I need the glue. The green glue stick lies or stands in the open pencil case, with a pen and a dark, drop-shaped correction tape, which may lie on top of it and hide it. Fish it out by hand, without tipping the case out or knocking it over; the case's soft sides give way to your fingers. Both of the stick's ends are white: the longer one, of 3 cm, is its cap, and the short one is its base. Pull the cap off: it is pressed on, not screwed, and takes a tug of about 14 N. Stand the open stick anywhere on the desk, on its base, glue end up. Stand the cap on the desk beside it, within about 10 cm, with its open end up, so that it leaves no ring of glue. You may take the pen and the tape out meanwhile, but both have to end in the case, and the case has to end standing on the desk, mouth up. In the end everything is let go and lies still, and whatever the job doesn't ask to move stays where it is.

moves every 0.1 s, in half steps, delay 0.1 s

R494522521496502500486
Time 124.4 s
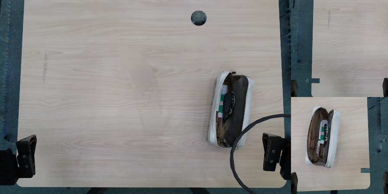C584 R569648247500590544600501497098 L430641248499588547600500503099

R487542539490504499486
R489540537490506501493
R489546539488510501480
R487544545490512499480
R484552553488512499490
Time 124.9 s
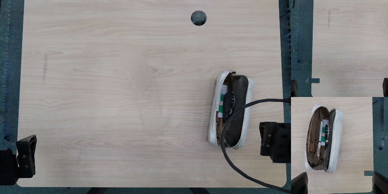C584 R566656254500593538600501496066 L430641248499588547600500503099

R484562557486514499479
R484562557486514499479
R484560555486514497491
R482558557488514497480
R483550563490514497480
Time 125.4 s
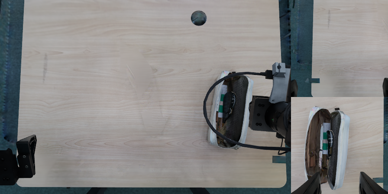C584 R562672265502597524600500491035 L430641248499588547600500503099

R485536563494514498490
R490514553502512498500
R491508547504510498482
R491502545504508498482
R491506547504508498493
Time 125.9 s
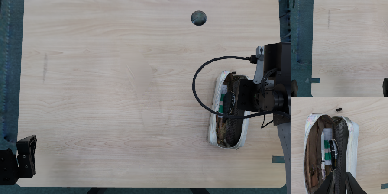C584 R560680272504599516599498487006 L430641248499588547600500503099

R491508541502508498500
R493502535504506498500
R492496533506506498500
R494496529506504498500
R494496529504504498500
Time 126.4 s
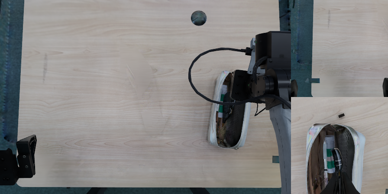C584 R559684276504599513599498485006 L430641248499588547600500503099

R494498531504504498500
R494498529504504498500
R494494521504504498500
R495488518506504498500
R497484516506504498500
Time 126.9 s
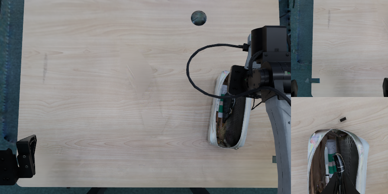C584 R558686278505599512599497484006 L430641248499588547600500503099

R497486514506502498500
R497486516506502498500
R497488514
R497490510
R498494506
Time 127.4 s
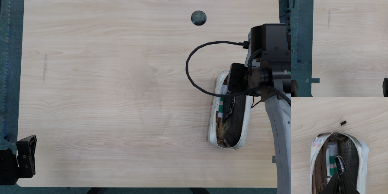C584 R558685280506599514598497483006 L430641248499588547600500503099

hold
hold
hold
hold
R500524500
R500548502
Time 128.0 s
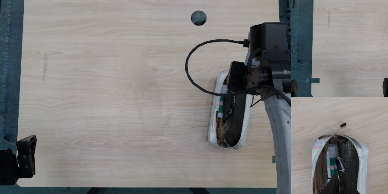C584 R558684281506599516598497482006 L430641248499588547600500503099

R502578496
R501596486492498499500
R501578484492498499500
R501580480492498499500
R500586478492498497500
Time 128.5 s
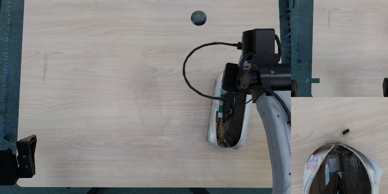C584 R558696283506598517598497482006 L430641248499588547600500503099

R500570474492498499500
R499550456490498499500
R496530442494498498500
R496516450
R495492454
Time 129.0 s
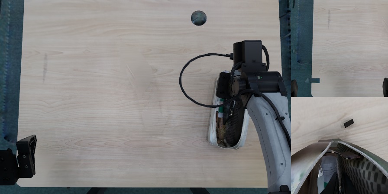C584 R557709277507599512598495483006 L430641248499588547600500503099

R495478462508500499500
R495478458506500502500
R498484468
R498488470
R498490470
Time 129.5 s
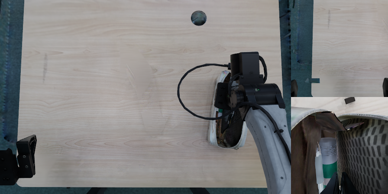C584 R556708271508599512599494484006 L430641248499588547600500503099

R496490468
R496488472
R496488472
R496488472
R496488476
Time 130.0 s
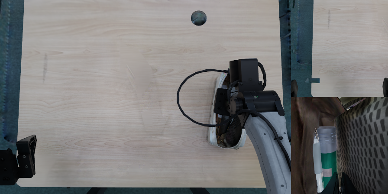C584 R556708268508599512599494484006 L430641248499588547600500503099

R497490482
R499490486
R499490486
R499490486
R499490486
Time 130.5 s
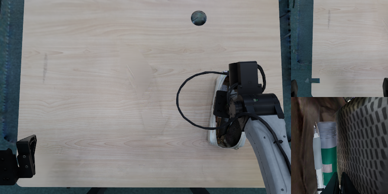C584 R556708266508599512599494484006 L430641248499588547600500503099

R499490492
R498496496
R498500496
hold
hold
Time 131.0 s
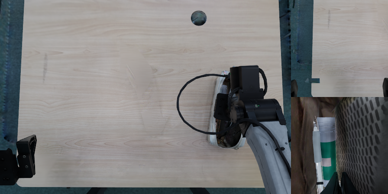C584 R556707265507599514599495484006 L430641248499588547600500503099

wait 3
R497500508502500502507
R493502515506500506507
R490502523509500507515
R490504521509500509512
R491504519507500510506
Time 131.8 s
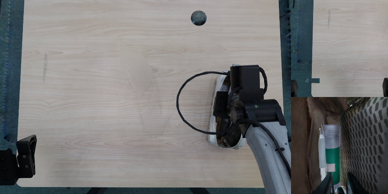C584 R555707268505598518599498484021 L430641248499588547600500503099

R495504508502500506535
R498504502498500504535
R502506502498502502516
R502506502
R502506502
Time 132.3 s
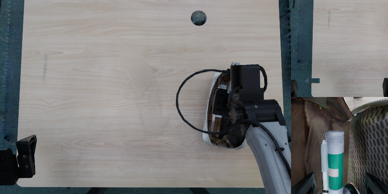C584 R553707269503598521599501484057 L430641248499588547600500503099

R502506502
R502510502500500502500
R500514502
R500522500500500504500
R502526496
R501524492
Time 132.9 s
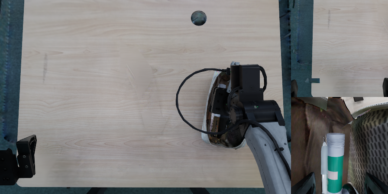C584 R553707271502597523599502484057 L430641248499588547600500503099

R503522490
R503520490
R503520490
R503520490
R503518490
R503518490
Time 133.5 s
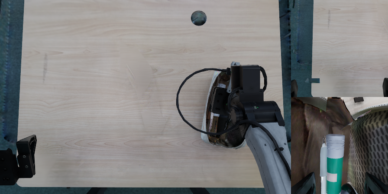C584 R553708271501597524599503484057 L430641248499588547600500503099

R503518490
R501518490
R501518490
R503518490
R503518490
R501518490
R501518490
R502508496498500500483
R500496500500500500483
R500494504500500498479
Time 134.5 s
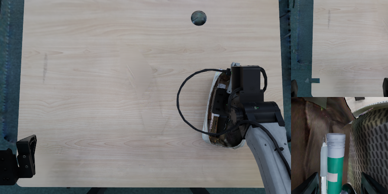C584 R553709271500597524599504484045 L430641248499588547600500503099

R502492506502500498487
R502492506502500498494
R502492506
R502492506
R502492506
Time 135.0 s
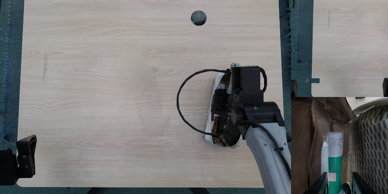C584 R553709270500597524599504484029 L430641248499588547600500503099

R504480500496500494500
R506470494489500489500
R505464490489500487495
R507468491491500487495
R503478488491500489500
R503482490495500490500
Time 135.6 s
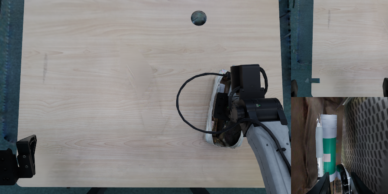C584 R554705264504599511599498483025 L430641248499588547600500503099

R502482496499500492500
R500482496502500494500
R500482496502500494500
R500482494502500496500
R501480492502500496500
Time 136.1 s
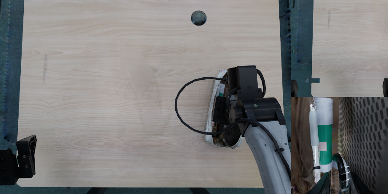C584 R554705261506600507598495483025 L430641248499588547600500503099

R501480492
R500480496
R500482498
R500486498
R500488498
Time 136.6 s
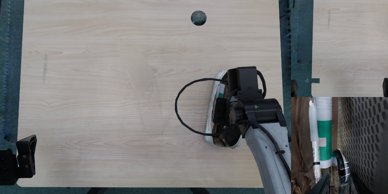C584 R554704260506600507598495483025 L430641248499588547600500503099

R502488498
R502490498
R502494498
hold
hold
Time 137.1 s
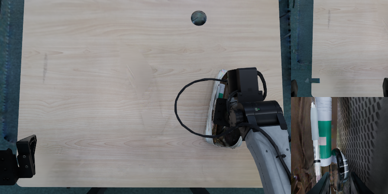C584 R554702260508599509598494483025 L430641248499588547600500503099

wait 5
R497504514504500502500
R496508528508500505500
R495512540513498509500
R494518549515498511500
R492520533509498509500
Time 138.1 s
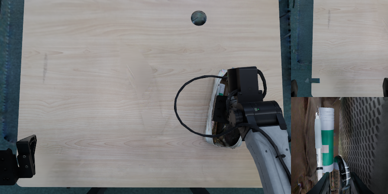C584 R553702264507599515598496483024 L430641248499588547600500503099

R496530524505498508500
R500538522503498508500
R501538520500498506500
R503534510496498506540
R504530504494498504540
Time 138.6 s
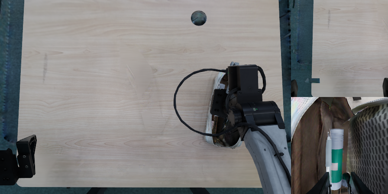C584 R552704270504597523599500483035 L430641248499588547600500503099

R504526504494498504525
R502524504494498502507
R502524504494498502500
R502524504494498502500
R502524504494498502500
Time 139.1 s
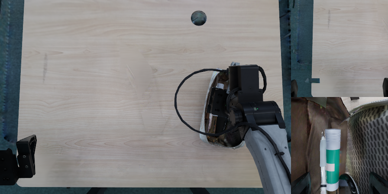C584 R552704270503597523599501483068 L430641248499588547600500503099

R500524504
R500530504
R500536504
R500536502496498500500
R502542498494500500492
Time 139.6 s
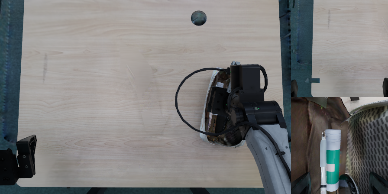C584 R552704271502597524599502483068 L430641248499588547600500503099

R501550492492500501492
R503548488492500499500
R503534488494500498500
R505532486492500499500
R505530486492500499500
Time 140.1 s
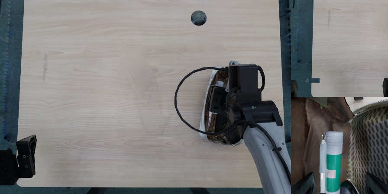C584 R552708272501597526599503484059 L430641248499588547600500503099

R505530486492500499500
R505530486492500499500
R505530484492500499500
R505530484492500499500
R505530484492500499500
R505530484490500499500
R505530484490500499500
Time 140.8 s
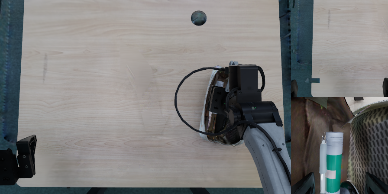C584 R552708272501597526599504484059 L430641248499588547600500503099

R505528486490500499500
R505528486490500499500
R505528486490500499500
R505528486490500499500
R501520490494500498494
R500512496498500500494
R502514496494500500493
R502514496492500501500
R502520494484500503494
R504520494480500503495
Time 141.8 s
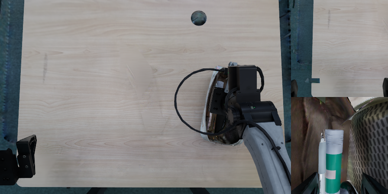C584 R551710270500598522599504484048 L430641248499588547600500503099

R504510504486500503500
R506512506486500501494
R508516501480500501495
R510514501484500499500
R512514501490500499500
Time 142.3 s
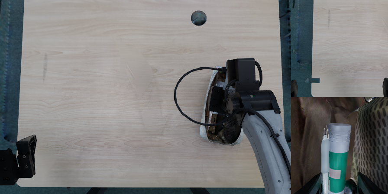C584 R550711270496599513598506484041 L430641248499588547600500503099

R512512501494498496500
R512514501496498496500
R512512501496500496500
R512512499494500496500
R512512501496500496500
